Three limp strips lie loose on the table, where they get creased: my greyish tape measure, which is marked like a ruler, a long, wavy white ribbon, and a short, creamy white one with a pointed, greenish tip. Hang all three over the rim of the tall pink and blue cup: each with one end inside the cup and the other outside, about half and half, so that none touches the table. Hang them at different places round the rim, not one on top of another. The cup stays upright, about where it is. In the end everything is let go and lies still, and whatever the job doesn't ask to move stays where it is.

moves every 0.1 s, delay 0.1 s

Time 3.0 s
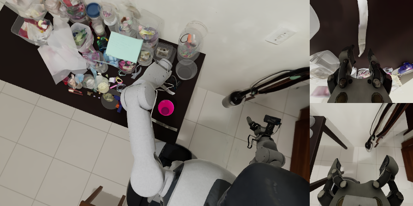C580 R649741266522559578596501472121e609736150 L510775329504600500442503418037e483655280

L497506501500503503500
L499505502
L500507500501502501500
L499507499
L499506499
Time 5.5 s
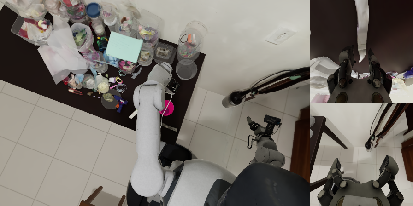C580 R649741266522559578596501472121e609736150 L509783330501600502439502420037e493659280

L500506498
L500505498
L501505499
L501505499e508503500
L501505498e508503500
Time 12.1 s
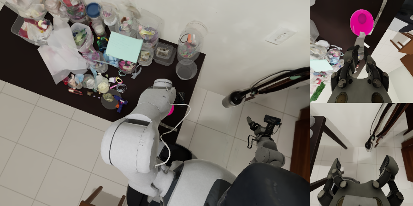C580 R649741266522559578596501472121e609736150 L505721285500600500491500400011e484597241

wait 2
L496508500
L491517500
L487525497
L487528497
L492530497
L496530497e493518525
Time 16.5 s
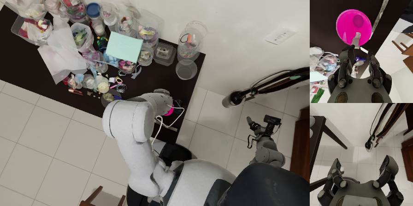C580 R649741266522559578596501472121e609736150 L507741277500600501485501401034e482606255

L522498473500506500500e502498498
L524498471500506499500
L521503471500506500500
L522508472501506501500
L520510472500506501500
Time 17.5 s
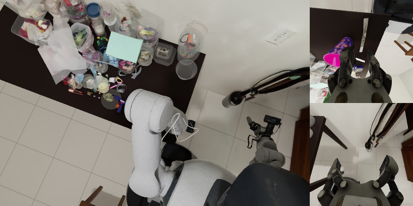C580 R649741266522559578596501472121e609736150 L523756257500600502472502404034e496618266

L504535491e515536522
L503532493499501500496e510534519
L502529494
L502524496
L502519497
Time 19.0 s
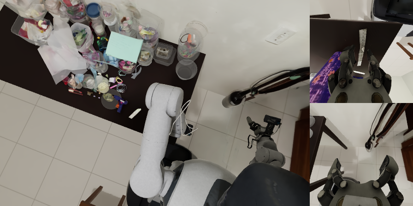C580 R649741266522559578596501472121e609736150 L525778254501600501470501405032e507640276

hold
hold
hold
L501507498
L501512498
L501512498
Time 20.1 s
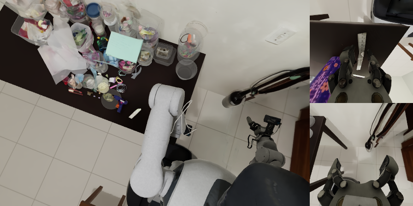C580 R649741266522559578596501472121e609736150 L525784253500600501470501405032e509647277

L501505500
L501505501
L501504500
hold
hold
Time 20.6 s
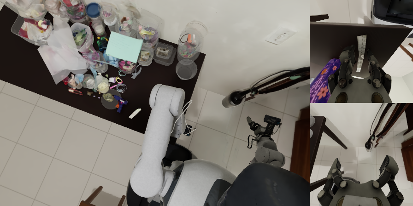C580 R649741266522559578596501472121e609736150 L525786253500600501470501405032e509649277

hold
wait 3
L500501500501500500468
L500501500501500500468
L500500500500500500480
L500500500500500500484
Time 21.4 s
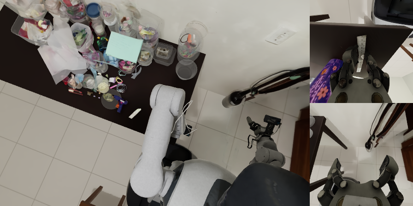C580 R649741266522559578596501472121e609736150 L525786253500600502470502405017e510648277

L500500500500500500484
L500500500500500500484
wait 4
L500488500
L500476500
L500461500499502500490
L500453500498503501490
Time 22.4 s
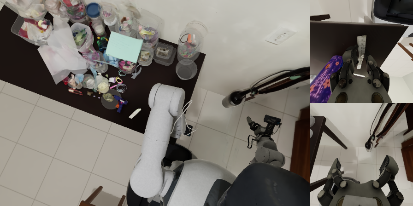C580 R649741266522559578596501472121e609736150 L525778253500600501468501405016e506640275

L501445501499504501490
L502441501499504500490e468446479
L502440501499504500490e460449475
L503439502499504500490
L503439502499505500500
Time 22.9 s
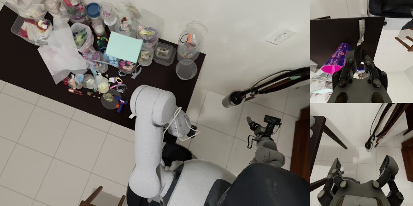C580 R649741266522559578596501472121e609736150 L524750252497600497462496408000e494617265

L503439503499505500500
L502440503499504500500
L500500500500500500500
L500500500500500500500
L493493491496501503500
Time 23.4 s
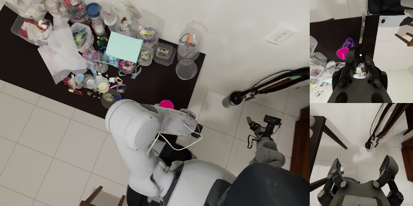C580 R649741266522559578596501472121e609736150 L524735252495600493457491410000e483604253

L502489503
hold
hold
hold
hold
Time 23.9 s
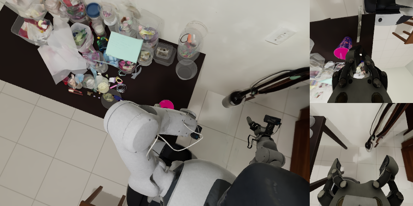C580 R649741266522559578596501472121e609736150 L525732253496600494457493410000e484605254

hold
L501513498500502499514
L502525498501503499508
L501534495501504500512
L502537495501505499506
L502538495500505499505e520530528
L501538495500504499511e519533527
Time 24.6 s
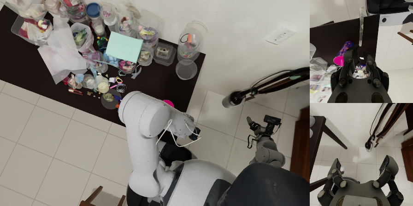C580 R649741266522559578596501472121e609736150 L526747252498600498451498413013e492613262

L502538495501504499511
L502538494501504499507
L500524496
L499523497500502501507
L501527499501503500507
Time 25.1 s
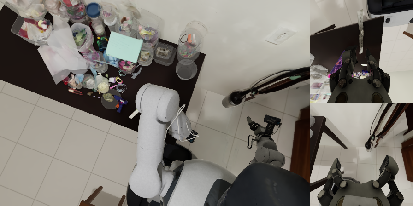C580 R649741266522559578596501472121e609736150 L528762251500600501446501416024e501627271

L500528497500503500505e509529512
L499523498e504525510
L501516499
L501513499500500499500
L501512500
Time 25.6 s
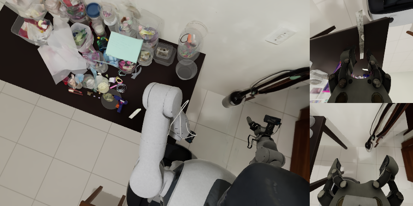C580 R649741266522559578596501472121e609736150 L528772251501600501444502417028e505637275

L499511499
L499509500
L499507500
L500507500
L500507500
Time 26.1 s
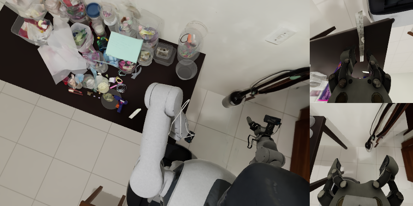C580 R649741266522559578596501472121e609736150 L528776250501600501444501417028e506640276

L500507500
L500505501
L500503501
hold
hold
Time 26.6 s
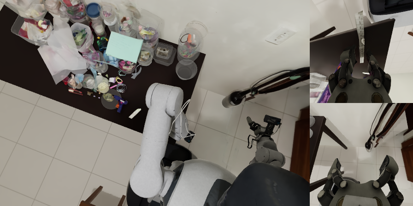C580 R649741266522559578596501472121e609736150 L528778250501600501444501417028e507643276

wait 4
L500502499
L501504499
L501506499
L502505500
L502504499
L502504499
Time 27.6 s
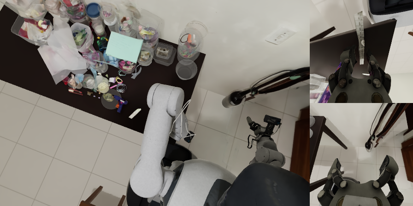C580 R649741266522559578596501472121e609736150 L528780250501600501444501417028e508645277

L502505499
L502504499
L502504499
L502505499
L502506499
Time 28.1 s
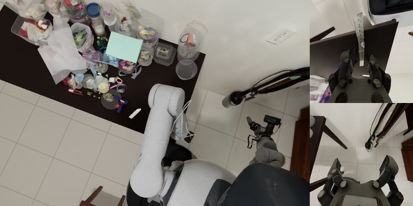C580 R649741266522559578596501472121e609736150 L528782250501600501444501417028e509647277

L502504499e509502498
L502504499e509502498
L500505501
L500505501
L499504500
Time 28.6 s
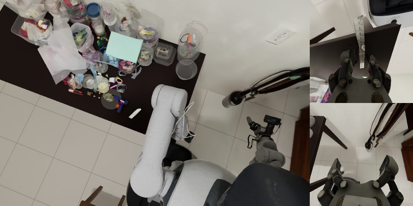C580 R649741266522559578596501472121e609736150 L529785250501600501444502417029e512649276

L500503500
L500503500
Le508500497
Le509498497
hold
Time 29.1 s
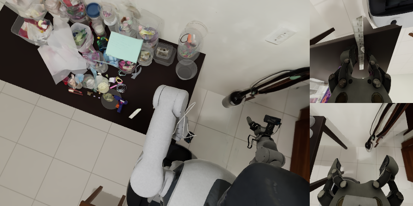C580 R649741266522559578596501472121e609736150 L529786249501600501444501417029e513650276

L500500502
L500501501
hold
L500501500
Le508499497
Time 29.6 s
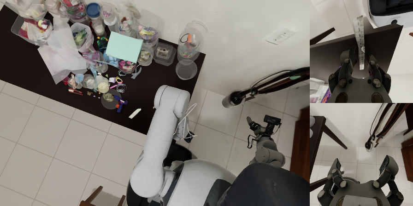C580 R649741266522559578596501472121e609736150 L529786250501600501444502417029e514649276

L500501500e509499497
hold
hold
L500499500
L500498500
hold
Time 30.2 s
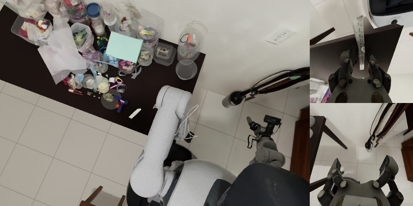C580 R649741266522559578596501472121e609736150 L529786250501600501444502417029e516649275

hold
hold
L499500499500500500471
L499500499500500500471
L500500499500500500482
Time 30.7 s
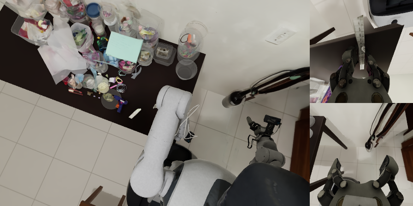C580 R649741266522559578596501472121e609736150 L529786250501600501444502417016e516649275

L500500499500500500484
L500500500500500500484
L500500500500500500485
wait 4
L500501500500500500514
L500501500500500500508
L500501500500500500506
hold
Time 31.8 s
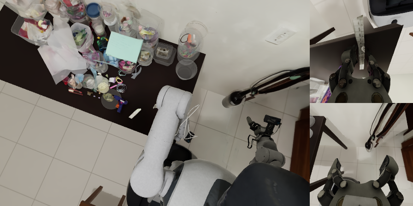C580 R649741266522559578596501472121e609736150 L529786250501600501444502417024e516649275

hold
hold
L501501501
hold
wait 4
L500501500500500500476
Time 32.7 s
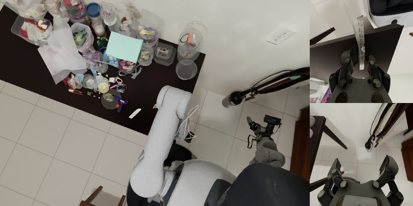C580 R649741266522559578596501472121e609736150 L529786250501600501444502417024e516649275

L500501500500500500476
L500499500500500500484
L500499500500500500484
L500499500500500500484
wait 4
L500489500
L500479500
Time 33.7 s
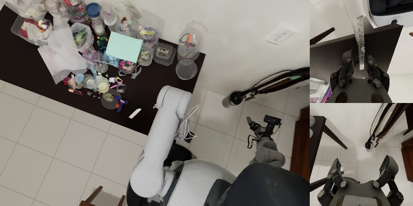C580 R649741266522559578596501472121e609736150 L529784249501600501444501417016e514644274

L501467501
L501460501
L501452502500500500490
L501448502499500501490
L502446506e462453483
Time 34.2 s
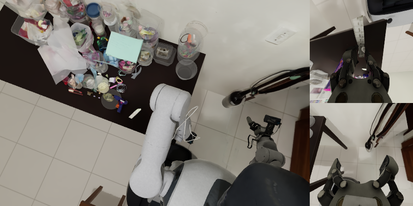C580 R649741266522559578596501472121e609736150 L528762249499600499444499417016e505626268

L502446509e456456479
L502446510500500499490
L502446512
L502446515501500499490
L501447515500500499490e457475467
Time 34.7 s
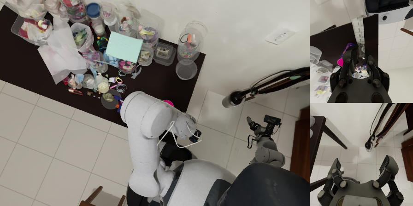C580 R649741266522559578596501472121e609736150 L527735253498600497443496418016e486607256

L500451522e458485472
L500454531
L499470535503499499490
L498486533503499499490
L496494525e488507505
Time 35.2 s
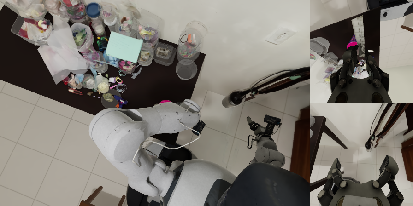C580 R649741266522559578596501472121e609736150 L526720265498600499443498418016e474602247

L497496520e489507505
L499497514
L498499512501499499490
L498501511
L499501509
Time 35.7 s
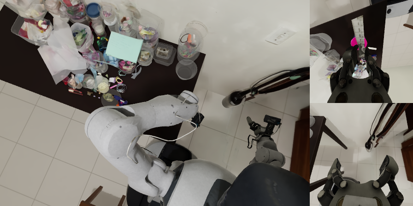C580 R649741266522559578596501472121e609736150 L525719273499600500443499418016e470604249

L499501507
L499501506
L499501506
L499500507
L499500506
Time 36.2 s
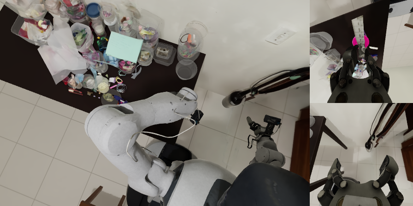C580 R649741266522559578596501472121e609736150 L525719276499600500443499418016e470605250

L499501504
L499501502
hold
hold
hold
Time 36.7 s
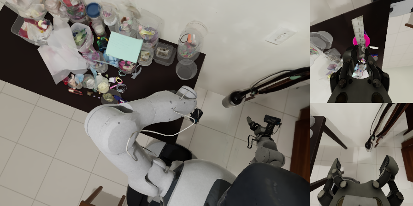C580 R649741266522559578596501472121e609736150 L524719277499600500443500418016e470606250

hold
hold
L504509497
L508518494
L510526491500501500490
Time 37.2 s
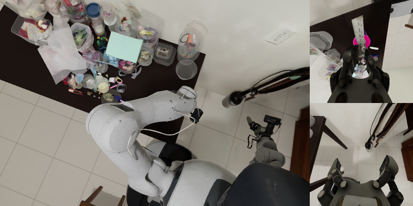C580 R649741266522559578596501472121e609736150 L526722276500600500444500417016e472607253

L511530489
L506532491
L503532494
L500520497e503513514
L501516498e501513511
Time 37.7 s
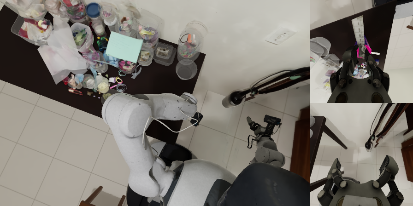C580 R649741266522559578596501472121e609736150 L528736273499600500443499418016e479613261

L502517500
L500518499
L500513500
L501511500
L501510500
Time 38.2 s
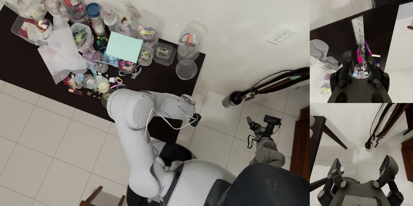C580 R649741266522559578596501472121e609736150 L529743274500600500443500418016e480618265

L501508499
L501506500
L501506501
L501506501
L501506500
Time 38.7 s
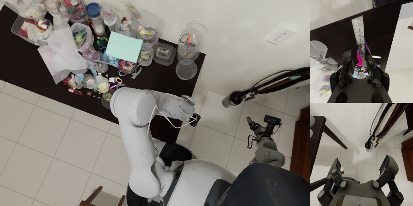C580 R649741266522559578596501472121e609736150 L529747273499600500443499418016e482620267

L501505500
L501502500
hold
hold
hold
L501500501501500499520
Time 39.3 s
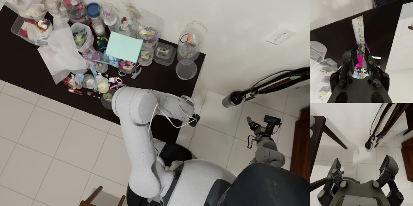C580 R649741266522559578596501472121e609736150 L529748273499600500443499418016e483621268

L501500501500500499520
L500500499500500500517
L499500499500500500505
hold
hold
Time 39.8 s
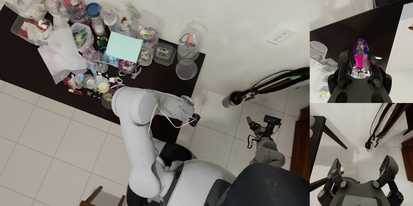C580 R649741266522559578596501472121e609736150 L529748273500600500443500418035e483621268

hold
hold
hold
hold
hold
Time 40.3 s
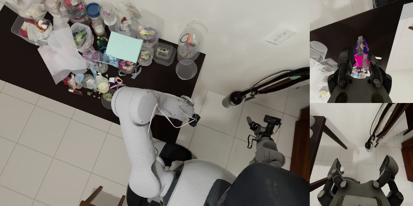C580 R649741266522559578596501472121e609736150 L529748273500600500443500418035e482621268

hold
hold
hold
L498488501500498500500
L496476501501497501500
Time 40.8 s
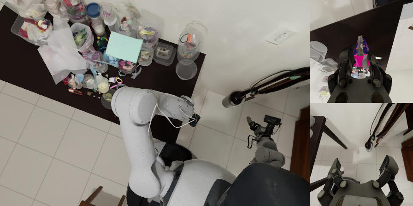C580 R649741266522559578596501472121e609736150 L529747273500600500444500417035e481620267

L486479504503490502500
L476487505504484502500
L470495505504482503500
L470498505504482503500
L470499504504482503500e478502493
